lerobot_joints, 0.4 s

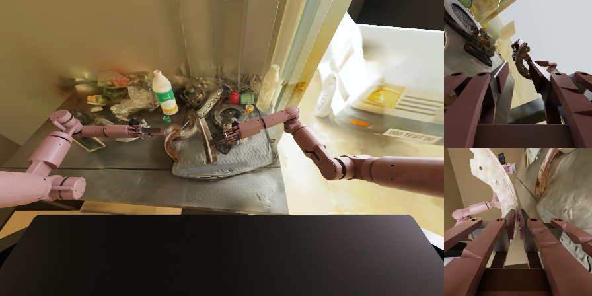R joints -53 95 101 -46 73 96 -24, 433 31 165, -27 93 -24, 28 -16 -95, 7. L joints -109 -75 74 -67 -108 96 29, 470 254 187, 0 -100 0, -48 0 88, 36. Torso joints 389. Base. Head 0 54. Camera 61 2 645, 58 0 -81, 0 -100 0
{"right_j1.pos": -53.1, "right_j2.pos": 95.0, "right_j3.pos": 101.3, "right_j4.pos": -45.7, "right_j5.pos": 73.4, "right_j6.pos": 95.9, "right_j7.pos": -24.3, "right_grip.pos": 9, "left_j1.pos": -108.6, "left_j2.pos": -75.1, "left_j3.pos": 74.4, "left_j4.pos": -66.6, "left_j5.pos": -107.8, "left_j6.pos": 96.5, "left_j7.pos": 28.6, "left_grip.pos": 44, "t1.pos": 389.3, "forward.pos": 0.0, "left.pos": 0.0, "turn_left.pos": 0.0, "pan.pos": 0.0, "tilt.pos": 54.3}

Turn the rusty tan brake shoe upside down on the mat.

{"right_j1.pos": -33.5, "right_j2.pos": 88.6, "right_j3.pos": 94.5, "right_j4.pos": -26.5, "right_j5.pos": 63.2, "right_j6.pos": 100.8, "right_j7.pos": -40.0, "right_grip.pos": 0, "left_j1.pos": -109.4, "left_j2.pos": -72.7, "left_j3.pos": 73.4, "left_j4.pos": -63.1, "left_j5.pos": -108.7, "left_j6.pos": 98.8, "left_j7.pos": 30.3, "left_grip.pos": 44, "t1.pos": 389.4, "forward.pos": -0.1, "left.pos": 0.0, "turn_left.pos": 0.0, "pan.pos": 0.0, "tilt.pos": 54.2}
